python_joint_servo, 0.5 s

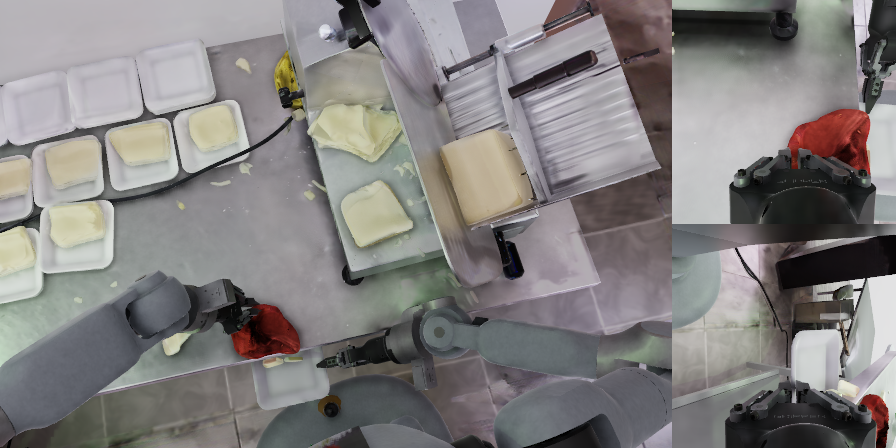R joints -68 35 -27 111 -74 23 -8, 213 -18 -53, 14 79 -60, 11 59 80, 6. L joints -18 -42 90 -107 -47 28 28, 358 55 26, -3 -43 -90, -100 10 -1, 9. Camera 145 -21 1202, 26 -10 -96, -38 -93 0
right.servo_j([-1.189, 0.608, -0.465, 1.929, -1.299, 0.394, -0.134])
right.gripper.move(0.006)
left.servo_j([-0.322, -0.740, 1.579, -1.871, -0.815, 0.493, 0.493])
left.gripper.move(0.009)

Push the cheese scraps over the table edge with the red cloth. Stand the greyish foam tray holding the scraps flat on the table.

right.servo_j([-1.187, 0.616, -0.465, 1.928, -1.299, 0.394, -0.140])
right.gripper.move(0.004)
left.servo_j([-0.360, -0.724, 1.617, -1.822, -0.800, 0.426, 0.552])
left.gripper.move(0.000)
